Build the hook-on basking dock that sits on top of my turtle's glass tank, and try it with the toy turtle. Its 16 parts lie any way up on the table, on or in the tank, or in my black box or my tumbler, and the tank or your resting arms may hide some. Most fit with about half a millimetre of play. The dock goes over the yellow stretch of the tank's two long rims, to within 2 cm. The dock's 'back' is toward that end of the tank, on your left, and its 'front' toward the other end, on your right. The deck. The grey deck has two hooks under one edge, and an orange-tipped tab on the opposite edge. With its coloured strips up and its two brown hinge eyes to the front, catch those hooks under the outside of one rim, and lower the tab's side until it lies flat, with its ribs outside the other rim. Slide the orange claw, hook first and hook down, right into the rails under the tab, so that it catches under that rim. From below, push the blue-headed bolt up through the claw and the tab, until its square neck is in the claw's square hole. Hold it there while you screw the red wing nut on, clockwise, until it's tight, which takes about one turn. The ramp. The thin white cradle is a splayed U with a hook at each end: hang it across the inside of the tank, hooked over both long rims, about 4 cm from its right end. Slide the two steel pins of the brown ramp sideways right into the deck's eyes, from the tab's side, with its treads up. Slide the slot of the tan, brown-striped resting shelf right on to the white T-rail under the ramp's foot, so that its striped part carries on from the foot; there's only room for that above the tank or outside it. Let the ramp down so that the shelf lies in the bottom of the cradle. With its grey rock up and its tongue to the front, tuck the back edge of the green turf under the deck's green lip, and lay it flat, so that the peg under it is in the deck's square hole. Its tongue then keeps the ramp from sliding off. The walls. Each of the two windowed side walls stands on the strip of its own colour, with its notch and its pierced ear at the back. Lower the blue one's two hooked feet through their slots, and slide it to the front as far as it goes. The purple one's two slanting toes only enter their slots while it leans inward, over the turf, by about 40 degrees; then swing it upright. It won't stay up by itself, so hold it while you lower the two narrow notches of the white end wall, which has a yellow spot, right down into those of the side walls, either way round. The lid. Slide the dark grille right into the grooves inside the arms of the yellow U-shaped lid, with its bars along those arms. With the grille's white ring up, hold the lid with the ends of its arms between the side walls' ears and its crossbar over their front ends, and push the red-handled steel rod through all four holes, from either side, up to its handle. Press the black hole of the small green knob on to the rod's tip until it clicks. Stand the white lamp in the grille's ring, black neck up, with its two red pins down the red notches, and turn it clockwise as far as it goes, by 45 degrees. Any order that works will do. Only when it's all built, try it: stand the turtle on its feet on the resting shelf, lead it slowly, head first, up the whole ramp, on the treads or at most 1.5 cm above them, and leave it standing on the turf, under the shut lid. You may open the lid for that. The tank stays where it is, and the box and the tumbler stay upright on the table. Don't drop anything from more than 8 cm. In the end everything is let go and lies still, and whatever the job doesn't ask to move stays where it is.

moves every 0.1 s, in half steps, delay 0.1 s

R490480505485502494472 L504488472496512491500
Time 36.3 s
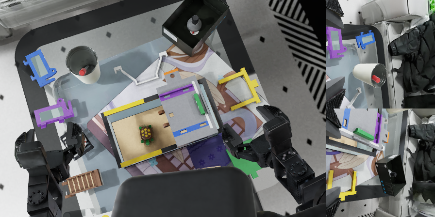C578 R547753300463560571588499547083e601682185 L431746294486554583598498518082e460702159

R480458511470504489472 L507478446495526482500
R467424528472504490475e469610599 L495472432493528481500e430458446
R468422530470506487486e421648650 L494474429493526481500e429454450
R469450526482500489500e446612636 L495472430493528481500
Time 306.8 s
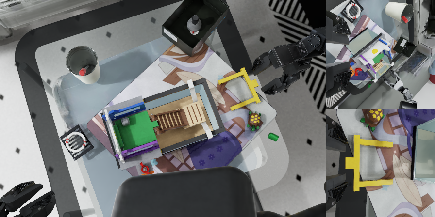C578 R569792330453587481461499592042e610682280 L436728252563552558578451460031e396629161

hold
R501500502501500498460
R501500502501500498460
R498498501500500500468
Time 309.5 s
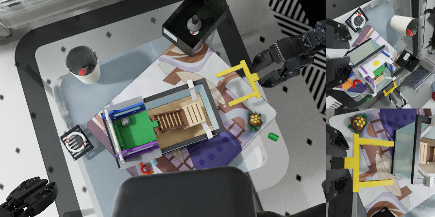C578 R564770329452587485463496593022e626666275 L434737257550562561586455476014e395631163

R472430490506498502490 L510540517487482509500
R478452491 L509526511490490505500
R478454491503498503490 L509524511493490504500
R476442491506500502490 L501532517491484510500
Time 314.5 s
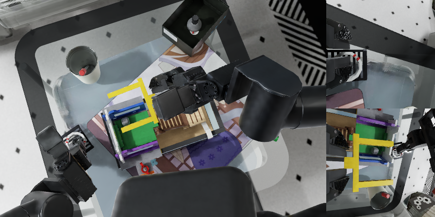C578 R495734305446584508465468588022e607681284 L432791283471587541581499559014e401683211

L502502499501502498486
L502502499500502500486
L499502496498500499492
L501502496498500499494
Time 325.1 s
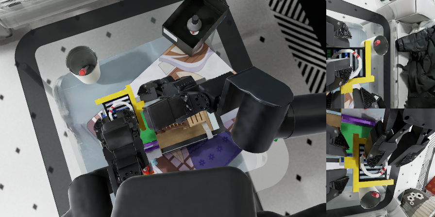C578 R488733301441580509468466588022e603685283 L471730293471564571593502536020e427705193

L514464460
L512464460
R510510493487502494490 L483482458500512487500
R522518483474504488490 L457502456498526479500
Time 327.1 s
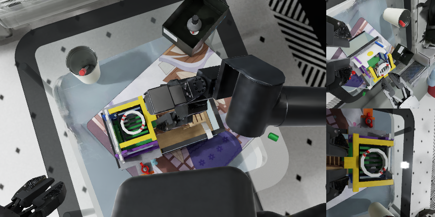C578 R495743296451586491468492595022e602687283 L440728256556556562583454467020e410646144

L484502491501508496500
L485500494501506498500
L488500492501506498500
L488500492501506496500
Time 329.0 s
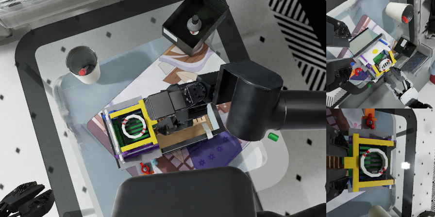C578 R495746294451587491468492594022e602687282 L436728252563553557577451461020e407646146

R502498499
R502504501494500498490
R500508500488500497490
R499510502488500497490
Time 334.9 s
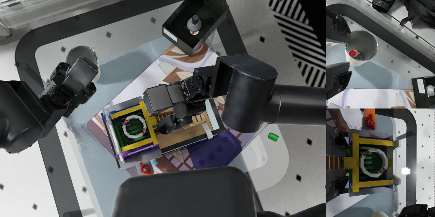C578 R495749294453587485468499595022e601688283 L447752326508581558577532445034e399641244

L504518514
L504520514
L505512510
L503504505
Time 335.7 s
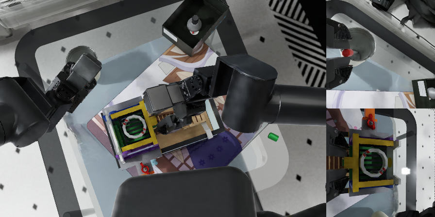C578 R495749294453587485468499595022e601688283 L448755328508581558577532445014e401643247

L499500502500500500486
L500500500500500500486
L500482500
L500464500
L501454504
L501454504
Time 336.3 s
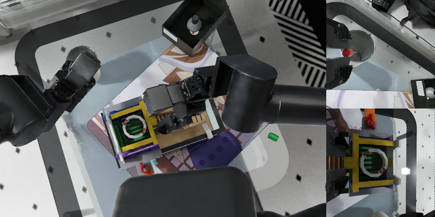C578 R495749295453587485468499595022e601688283 L448750328508581558577532445015e401640246

L499472502
L499488502
hold
hold
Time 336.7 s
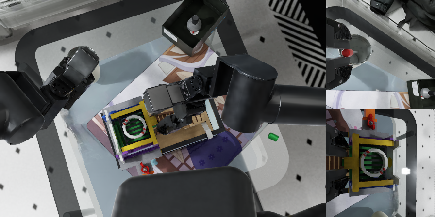C578 R495749295453587485468499595022e601688283 L448747328508581558577532445015e400638245

hold
L498514499
L500524500
L500528500
L501524498
L499520498
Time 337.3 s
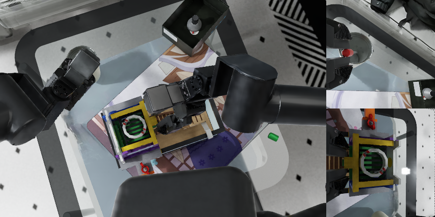C578 R495749295453587485468499595022e601688283 L448751329508581558577532445015e401640246

L501520498
L500518500
L500512500
L498512499
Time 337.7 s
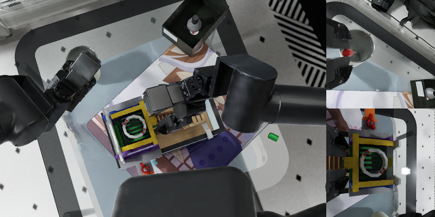C578 R495749295453587485468499595022e601688283 L448754329508581558577532445015e401642246

L500514500
L501512498
L501506498
hold
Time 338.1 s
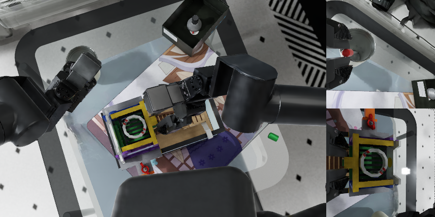C578 R495749295453587485468499595022e601688283 L448755329508581558577532445015e402643247

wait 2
L500500500500500500515
L500500500500500500515
L500500500500500500513
L500500500500500500506
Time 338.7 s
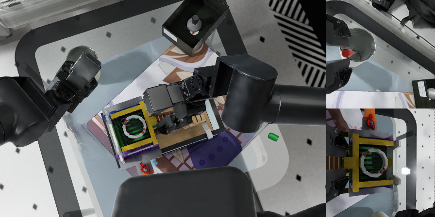C578 R495749295453587485468499595022e601688283 L447755329508581558577532445027e402643247

hold
hold
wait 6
L500490494
L500480485
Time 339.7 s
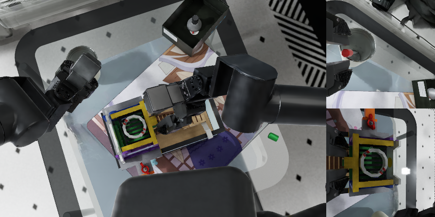C578 R495749295453587485468499595022e601688283 L448755328508581558577532445028e401642246

L496462472
L492450462
L492466479497490489506
L495490494495478476506
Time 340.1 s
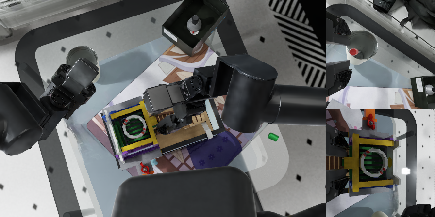C578 R495749295453587485468499595022e601688283 L447748322509581558579529447030e397639241

L495498503494474471505
L495500503493474473500
L494498505493474473500
L497500503494476471500
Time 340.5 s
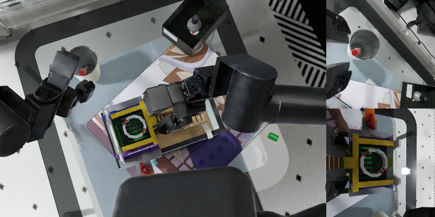C578 R495749295453587485468499595022e601688283 L446748323515582555592509462034e394641236

L495500503494476471500
L495500503491474472500
L495498503491474472500
L495498503491474472500
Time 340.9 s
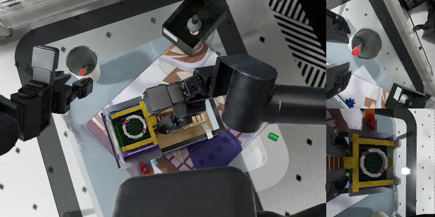C578 R495749295453587485468499595022e601688283 L446748323522581554597487479034e393644233

L493500502491474472500
L496498505491476472500
L495498503489476472500
L495498503489474472500
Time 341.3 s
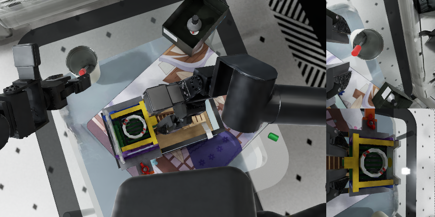C578 R495749295453587485468499595022e601688283 L445748323530580552594467497034e392646230

L493500504487474473500
L495500503487476473500
L495498503487476473500
L496500501487476473500
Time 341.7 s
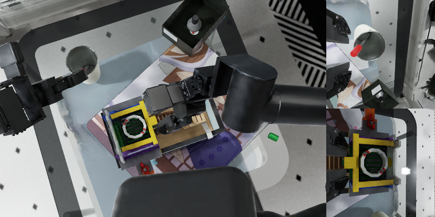C578 R495749295453587485468499595022e601688283 L445748323536578551585450518034e391648229

L495500503486476475500
L496500501484478475500
L498498501484478475500
L497498503484476475500
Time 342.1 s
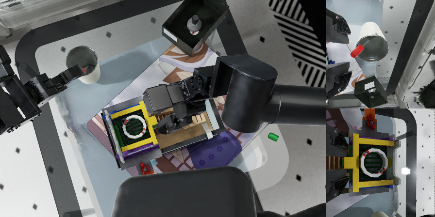C578 R495749295453587485468499595022e601688283 L444748323542577549569438537034e391650228

L498500501483478474500
L498500501483478474500
L499498504483478474500
L499500502482478476500
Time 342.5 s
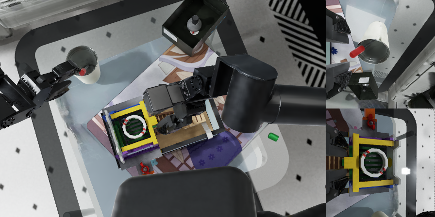C578 R495749295453587485468499595022e601688283 L443749323548574547549433556034e392652228

L497500503482478476500
L498498501480478475500
L498500501480478475500
L499498504480480475500e507554477
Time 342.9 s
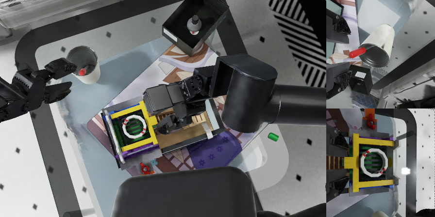C578 R495749295453587485468499595022e601688283 L442749324553572544527436572034e393657227

L499500502480480475500e513594454
L496496505481476474500
L497496503479476473500
L498494508481476472500
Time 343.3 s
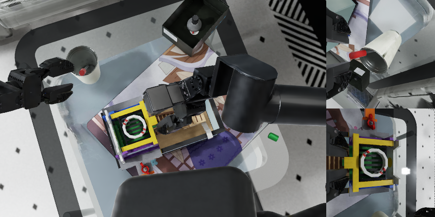C578 R495749295453587485468499595022e601688283 L442749323559570540507447584034e397672221

L498496506481474472500
L493498504481474474500
L496494505490486485500
L496494505500494494500
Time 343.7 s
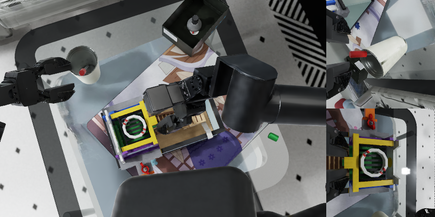C578 R495749295453587485468499595022e601688283 L442750324564566540487458590034e404685217

L497494503
hold
L498496501
L498496501
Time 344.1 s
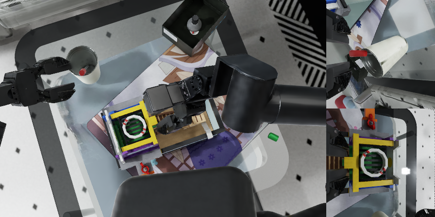C578 R495749295453587485468499595022e601688283 L442749324564565541486457589034e405686216

L498496501
L498496501
L498496501
L498496501
L498496501
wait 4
L512514508501498498500
L522528517501496496500
L527528514
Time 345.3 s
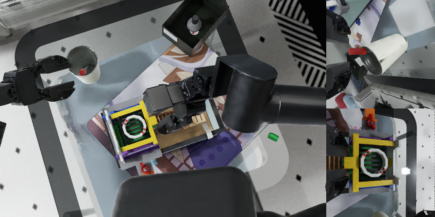C578 R495749295453587485468499595022e601688283 L443751326564564543483457589034e407688217

L521522508e533532508
L516516509e536534504
L518516509
L509510505
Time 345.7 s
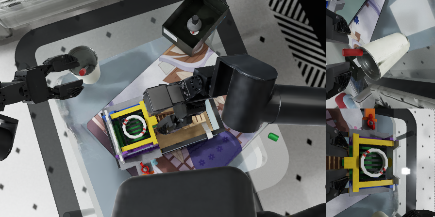C578 R495749295453587485468499595022e601688283 L447755328564564543484457589034e411692219

L504504501
L500502500500500500466
L500502500500500500466
L502502501500498500475
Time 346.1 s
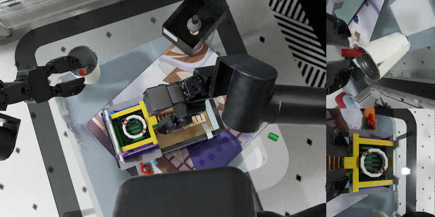C578 R495749295453587485468499595022e601688283 L447755328564563543483457589014e412692219

L502500501500500500486
L500502500500500500486
L500502500500500500486
L502484501
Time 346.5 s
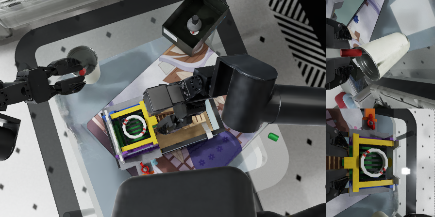C578 R495749295453587485468499595022e601688283 L447755328564563543483457589015e412693219

L502466501
L500456500e509512484
L500456500e515518486
L501474502
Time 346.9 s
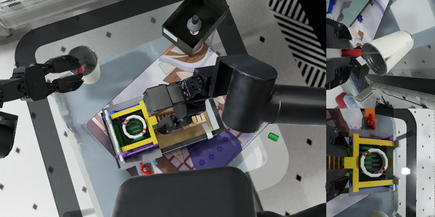C578 R495749295453587485468499595022e601688283 L447748328564564542484457589015e412693217

L499492502
L502504499
hold
hold
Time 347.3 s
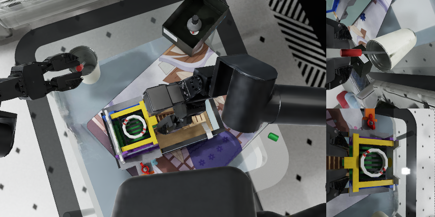C578 R495749295453587485468499595022e601688283 L447746328564563543483457589015e412694216

hold
L502462501
L502420501
L497396503
L498400501e499500496
L508416479508500502490e506512471
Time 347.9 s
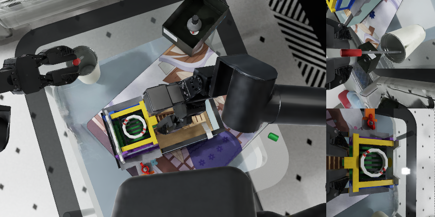C578 R495749295453587485468499595022e601688283 L447729327564564542484458589015e410693212

L522432461515500500490
L526470439515500500490
L528494433515500500490
L530506427515502500490
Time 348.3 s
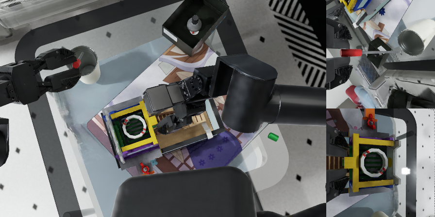C578 R495749295453587485468499595022e601688283 L453720318564559550483448584015e411694202

L521506450510502501490
L519506449510500503490
L526500441514500502490e408384436
L531504428514502502490e379332444
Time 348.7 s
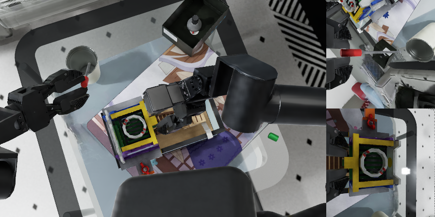C578 R495749295453587485468499595022e601688283 L458718309564552557482438576015e406687189

L520518433505504506490e419372470
L530520432503506503490
L532508434512502501490
L533510422510502501490
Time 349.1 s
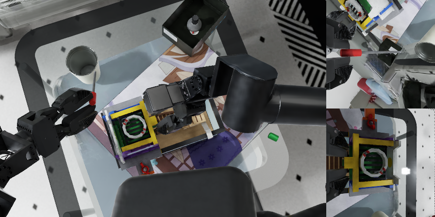C578 R495749295453587485468499595022e601688283 L462719297563548561485430570015e392663183

L524512440506502502490
L525508443507500504490
L529504438512498503490
L535508425512502503490
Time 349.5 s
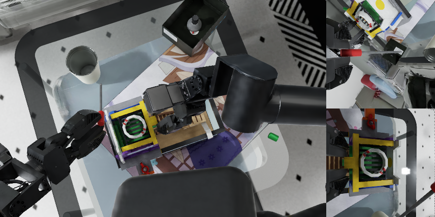C578 R495749295453587485468499595022e601688283 L468719285562543566485424564015e388648181

L522508446508502502490
L523506448508500502490
L526504441513498504490
L534506427513498504490
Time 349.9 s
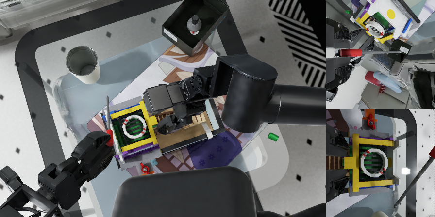C578 R495749295453587485468499595022e601688283 L473719274560538570487418556015e388642180

L524506447508498502490
L524504447506500500490
L526502441512500501490
L533506429512498503490
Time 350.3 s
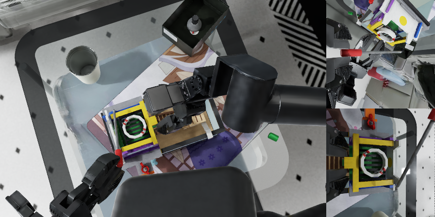C578 R495749295453587485468499595022e601688283 L478719263559533574489413548015e388641178

L523506448508498502490
L526502447508500500490
L528502441514498502490
L533506429512498501490
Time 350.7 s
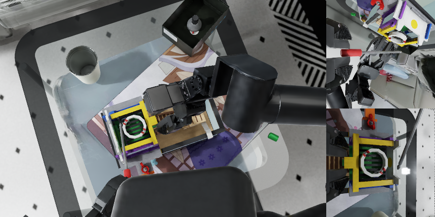C578 R495749295453587485468499595022e601688283 L483719252558526577490408538015e389644175

L524506447508498502490
L523510448508498502490
L528510439514498502490
L533514429516498503490
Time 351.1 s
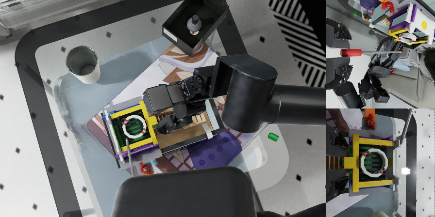C578 R495749295453587485468499595022e601688283 L488720241556520581492405529015e391652173

L523512448510500503490
L517534463510498503490
L512556472517496505490e523590521
L518568468519496506490e532604532
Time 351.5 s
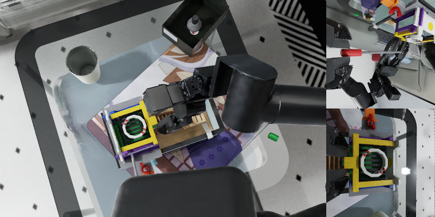C578 R495749295453587485468499595022e601688283 L491726233553512584494402519015e395663172

L512544479512500503490
L508548488508500502490
L501556498512496503490
L502558501511496505490e530562532
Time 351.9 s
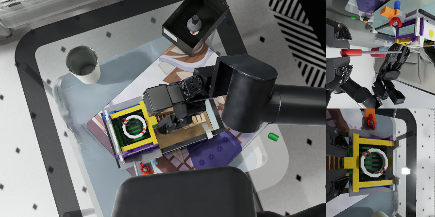C578 R495749295453587485468499595022e601688283 L493737231551506586496401509015e401677177

L502546501509498505490e525552536
L505534497507500504490
L499526502506500502490
L498520508
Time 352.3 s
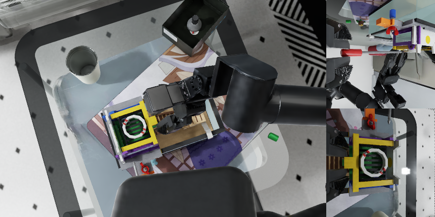C578 R495749295453587485468499595022e601688283 L493744231550502587498400504015e405686181

L497518512504500501490e507516525
L497514512e509518528
L500514508503500503490
L496512505
